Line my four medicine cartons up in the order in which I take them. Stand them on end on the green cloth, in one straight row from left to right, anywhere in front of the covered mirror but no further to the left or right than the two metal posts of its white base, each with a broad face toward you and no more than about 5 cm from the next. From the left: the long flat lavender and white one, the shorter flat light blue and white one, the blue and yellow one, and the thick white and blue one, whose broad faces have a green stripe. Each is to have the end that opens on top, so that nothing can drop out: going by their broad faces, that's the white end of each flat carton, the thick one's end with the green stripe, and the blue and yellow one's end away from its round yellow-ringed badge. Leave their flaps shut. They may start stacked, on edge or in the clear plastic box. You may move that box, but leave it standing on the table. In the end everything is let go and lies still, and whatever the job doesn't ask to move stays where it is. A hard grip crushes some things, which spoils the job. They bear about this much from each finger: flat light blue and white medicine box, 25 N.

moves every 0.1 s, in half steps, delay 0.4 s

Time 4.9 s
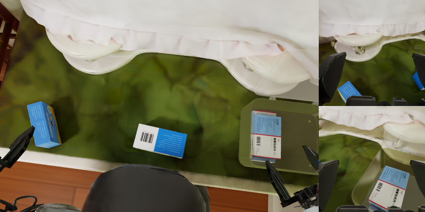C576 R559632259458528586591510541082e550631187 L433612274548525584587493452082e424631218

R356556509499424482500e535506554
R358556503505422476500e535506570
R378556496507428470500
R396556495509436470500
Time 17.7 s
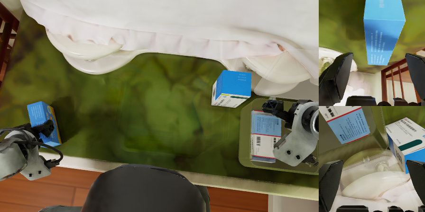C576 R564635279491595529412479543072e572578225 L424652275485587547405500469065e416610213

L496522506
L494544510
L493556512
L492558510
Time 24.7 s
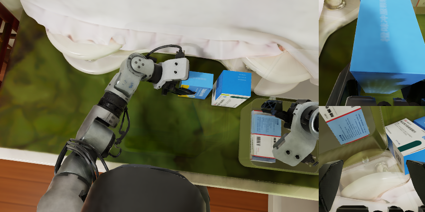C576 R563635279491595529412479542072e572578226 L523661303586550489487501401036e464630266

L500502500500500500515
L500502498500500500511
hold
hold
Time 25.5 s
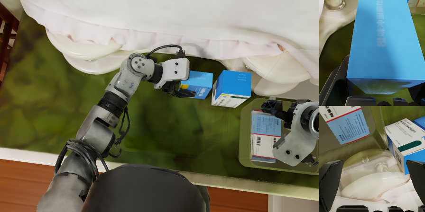C576 R563635279491595529412479542072e572578226 L523661303586550489487501401050e464630266

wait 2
L490484502
L478468503
L464448506
L462436504
L460432504
L458430502
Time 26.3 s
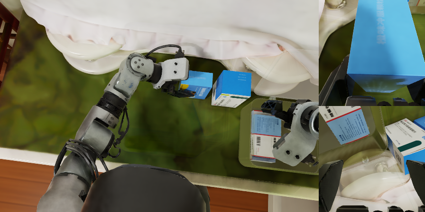C576 R563635279491595529412479542072e572578226 L521660304585551490488501401050e462630266

L456430504500500494500
L454426504504498490500
R510510492498498498510 L436436507518480467500e430518465
R517522481496498494510 L416448510532464446500e418550424
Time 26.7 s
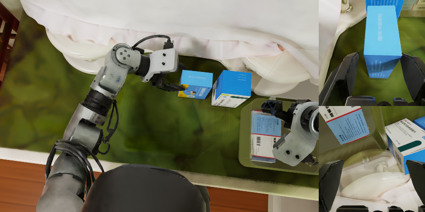C576 R563635279491595529412479542072e572578226 L515651305585552490488501401050e457630266

R534544464489494488506 L388454503533452440500
R546560452485492485500 L376440502529450443500
R549570444483486481500 L352446501516448457500
R545574440481480481500 L348452497504450464500
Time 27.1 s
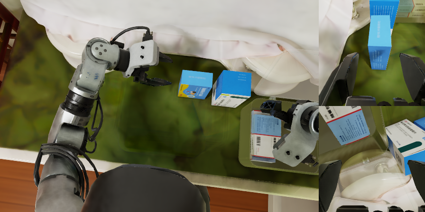C576 R564636278492596528411481542080e572579225 L501643305591541502499507400050e447631260

R520568455483464483500 L344462493493450470500
R497562468485452487500 L343468489485450473500
R485550485492460492500 L343474485479452477500
R490540492496474494500 L345478481475454479500
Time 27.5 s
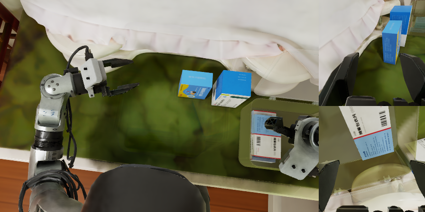C576 R571647269499598517407493537081e573580225 L479637304593514533532511406050e435638243

R496522498500488498500 L361482478475460483500
R500510500 L377488478475466485500
R502504498 L409490482481478489500
R504504496 L431492485488484491500
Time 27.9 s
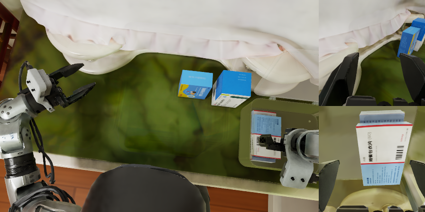C576 R570657265501599510401500515081e573581227 L452634302581508558558494419050e429637232

R504502496 L461496490494490494500
R504502496 L480498493496494496500
R502502498 L490498496
L492500496
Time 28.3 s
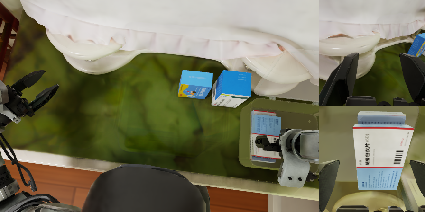C576 R570658265501599511401500512081e572582228 L437633299572510568569482430050e425634227

L492500496
L494500496
L496500498
hold
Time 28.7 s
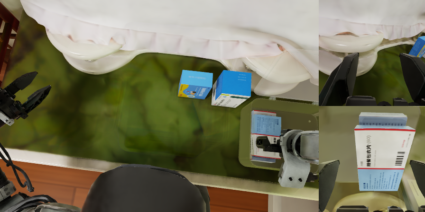C576 R570658265501599511401500512081e573582228 L434633299571510570570478432050e424633227

hold
hold
R496502500
R492504502
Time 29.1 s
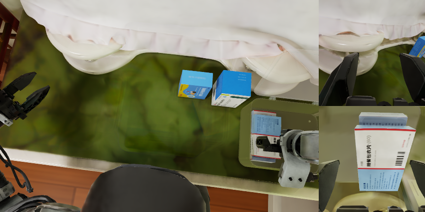C576 R570658265501599511401500512081e572582228 L433632299570510570571478433050e424633226

R488506503502500500500
R490508502
R492512502
R496514504
R498514506
R500510506
R500510506
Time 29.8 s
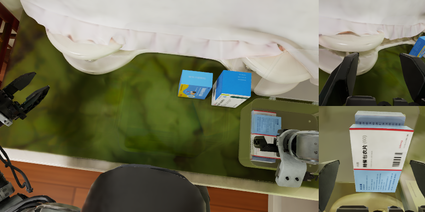C576 R569660265502599511401501511081e572582229 L433632299570510570571478433050e424633226

R500512506
R500514506
R502512506
R502510506
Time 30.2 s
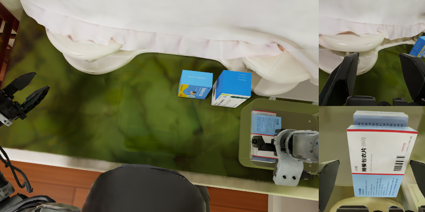C576 R569662266502599511401501511081e572583231 L433632299570510570571478433050e424632226

R502512506
R502512506
R502506504
hold
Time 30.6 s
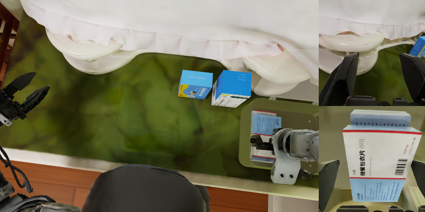C576 R569664267502599511401501511081e572584233 L433632299570510570571478433050e424632226

hold
hold
R502500500500502500494
R502500500500502500494
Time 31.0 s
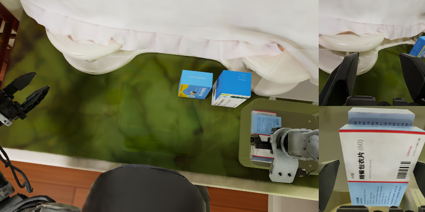C576 R569666267502599511401501511081e572585234 L433632299570510570571478433050e424632226

R500500502500502500488
R500500500500500500488
R498500500500500500488
R498500500500500500491
R498500500500500500492
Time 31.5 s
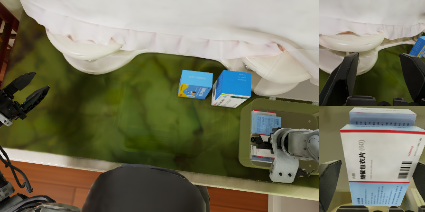C576 R569666267502599511401501512073e572585234 L433632299570510570571478433050e424632226

R498500500500500502494
R498500500500500502494
R500500500500500500494
R502480500500500500504
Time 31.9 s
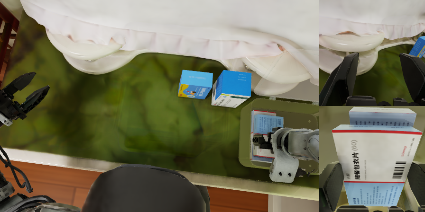C576 R569666267502599511401501512065e572584234 L433632299570510570571478433050e424632226

R506460500
R504434500502506506500
R502424496504508510500
R478414501516522535500
R458410502523532559500
R414416504522534587500
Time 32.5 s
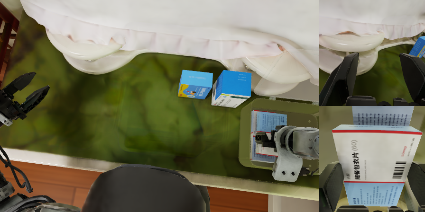C576 R570660268501599514401499514065e572583230 L433632299570510570571478433050e424632226

R380420506519530601500
R350436507503526612500
R340448509491524617500
R338470514473528615500
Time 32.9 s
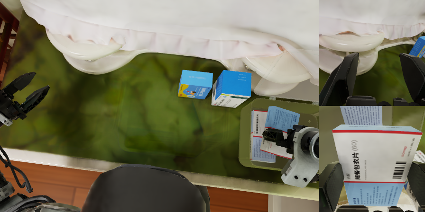C576 R565645268477593527410469530065e573581221 L433632299570510570571478433050e424632226

R349478523463538612500
R363488532453548604500e501542570
R376494540447556601500e499562568
R387492557448562595504
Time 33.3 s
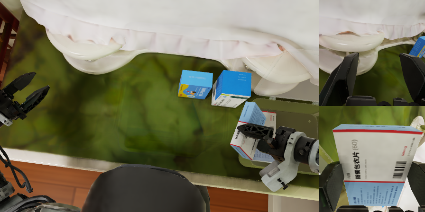C576 R539638269429563531452424544065e574584221 L433632299570510570571478433050e424632226

R389488569450564588500
R405504576448572583500
R416514584448580579500
R435522599457592570500e430628545
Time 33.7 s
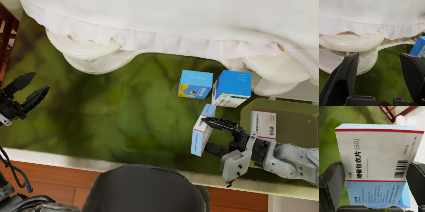C576 R515639273412526541515434574062e572593235 L433632299570510570571478433050e424632226

R453526610465602562500e407632528
R485526617476612541500
R509526616481616525500
R534526593484604507500
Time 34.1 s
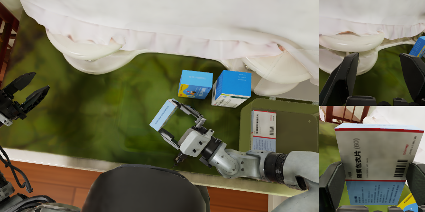C576 R497643285430505572569479569062e562610247 L433632299570510570571478433050e424632226

R545526570486590497500e408542494
R542524540492558494500e443530485
R527526523494534496500
R513506511502512498500
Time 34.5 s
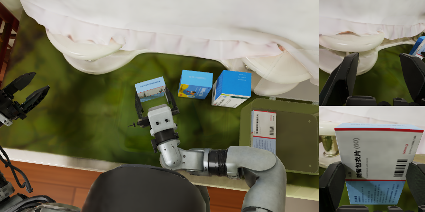C576 R493650302485509598599503514062e545628250 L433632299570510570571478433050e424632226

R500496506
R494490502
R494490500
R492488498
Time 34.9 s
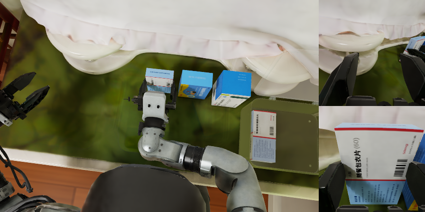C576 R499655308514516598599498487062e535632248 L433632299570510570571478433050e424632226

R492488498504498504500
R492490498
R494494500
R496496500
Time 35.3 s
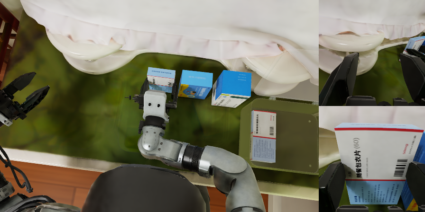C576 R500655308514515598599497486062e535632248 L433632299570510570571478433050e424632226

hold
hold
hold
R496504498
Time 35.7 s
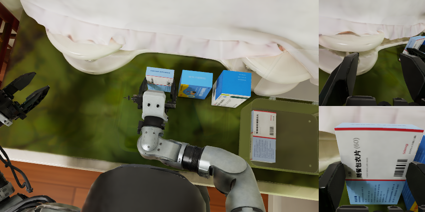C576 R499654308513514598599499487062e534633248 L433632299570510570571478433050e424632226

R492508498
R494510498502500498500
R500512500
R502514500
R500516500
R500516500
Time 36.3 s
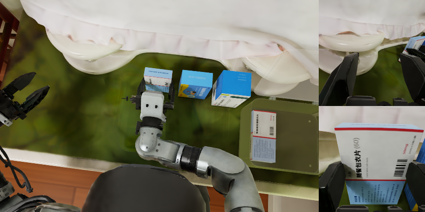C576 R498655308514514598599500486062e533633248 L433632299570510570571478433050e424632226

R500516500
R502518500e495512484
R502518500e495512484
R502516500
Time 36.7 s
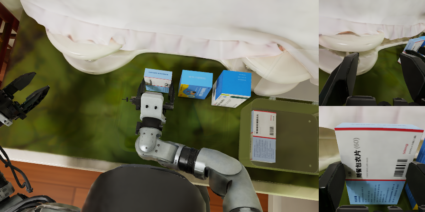C576 R497656308514513598599499486062e532634247 L433632299570510570571478433050e424632226

R502522500
R500500500500500500500
hold
hold
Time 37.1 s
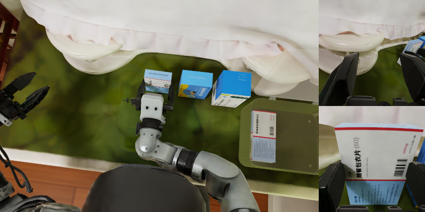C576 R497658308514511598599501486062e531635245 L433632299570510570571478433050e424632226

hold
R500506500
R502506500
hold
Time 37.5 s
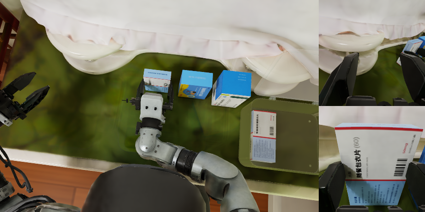C576 R497657308512511599599501487062e531635245 L433632299570510570571478433050e424632226

hold
hold
R500500500502500498521
R500500500502500500521
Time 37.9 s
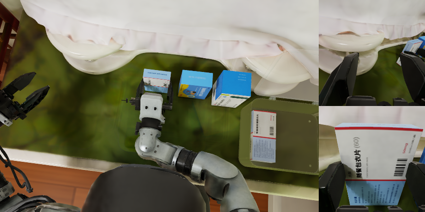C576 R497658308513511599599501487062e531635245 L433632299570510570571478433050e424632226

R500500500500500500514
hold
hold
hold
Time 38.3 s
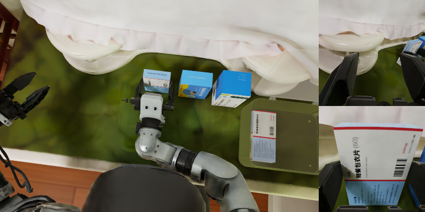C576 R497658308513511598599500487079e531635245 L433632299570510570571478433050e424632226

hold
R497490488
R497480476
R492464456
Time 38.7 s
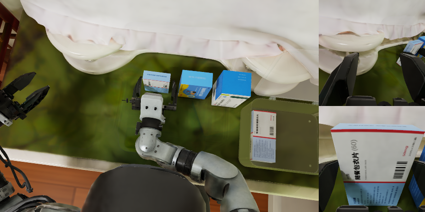C576 R497658308513511599599501487081e531635245 L433632299570510570571478433050e424632226

R490452446
R492448450511484487500e539506484
R496452462521470477500e555504481
R509454474536450454500
R515450479545434440500
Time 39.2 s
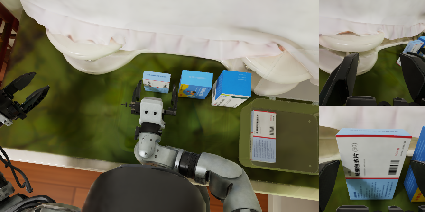C576 R497654302514513598599501486081e535635245 L433632299570510570571478433050e424632226

R523456475547426426500
R525460471543426424500e608414491
R535466470540428418500e597404477
R543468470540430416500
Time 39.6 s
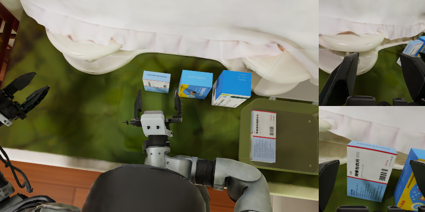C576 R498647298495499600598483505081e545633243 L433632299570510570571478433050e424632226

R553472470540432412500
R563482467536434410500
R583492468532438406500
R593498468528440405500
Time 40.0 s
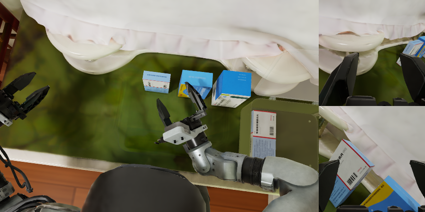C576 R508640295446490584563429532081e565615242 L433632299570510570571478433050e424632226

R610510465517444399500
R622516464509446395500
R643528465493454392500
R654536463481460391500e492474508
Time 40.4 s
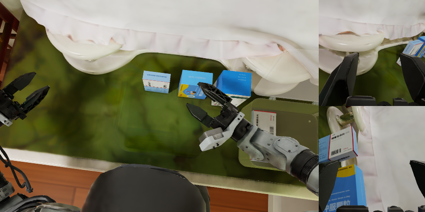C576 R521635290419512557504404526081e572597237 L433632299570510570571478433050e424632226

R662546462465472394500e483486531
R662552460455478396500
R650554461447482400500
R644556457444484405500
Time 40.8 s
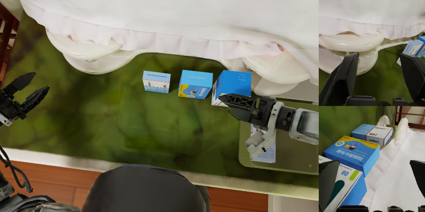C576 R541638284427561529440421515081e571588237 L433632299570510570571478433050e424632226

R614552463450488422500
R587544470461490438500
R551548484478498465500
R530556493491502482500
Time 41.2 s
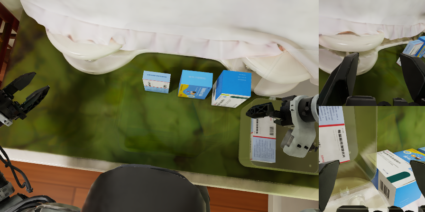C576 R563649278471596495405472514081e566588245 L433632299570510570571478433050e424632226

R518552503502506492500
R508542510506506496500
R505520512506506498500e490510508
R508506508504506498500e492498506
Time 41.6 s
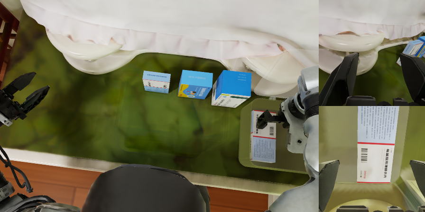C576 R571659273496597476400498509081e560593254 L433632299570510570571478433050e424632226

R514496503502506496500
R514496501502506496500
R512494505504504498500
R512494505504504498500
